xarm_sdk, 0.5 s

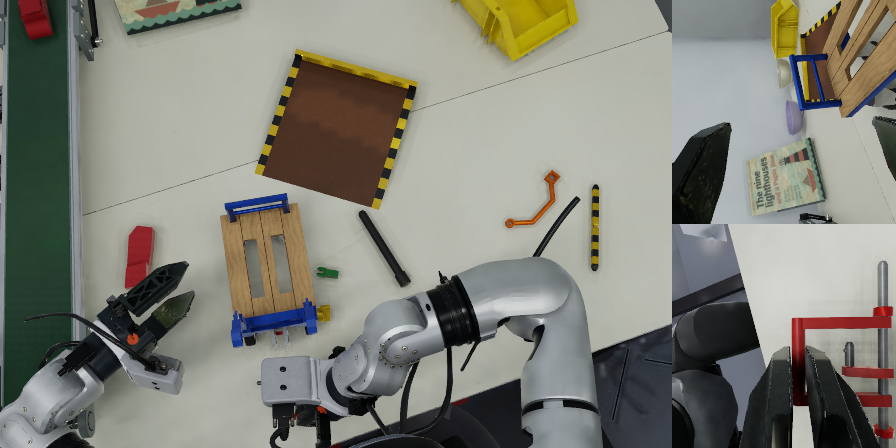R 167 48 51, -6 54 -84, 94 -26 -23, 7. L 338 128 141, 45 -88 -15, -9 12 -99, 80. Camera 78 37 947, 32 -11 -94, -33 -94 0
right.set_servo_cartesian([166.9, 47.9, 50.7, -164.4, -29.4, 66.9])
right.set_gripper_position(72)
left.set_servo_cartesian([337.7, 127.6, 140.7, -98.5, -1.7, -152.7])
left.set_gripper_position(836)

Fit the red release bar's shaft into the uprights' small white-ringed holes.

right.set_servo_cartesian([168.6, 48.1, 51.6, -164.7, -29.3, 66.9])
right.set_gripper_position(0)
left.set_servo_cartesian([334.8, 127.9, 141.6, -98.3, -1.2, -153.1])
left.set_gripper_position(801)
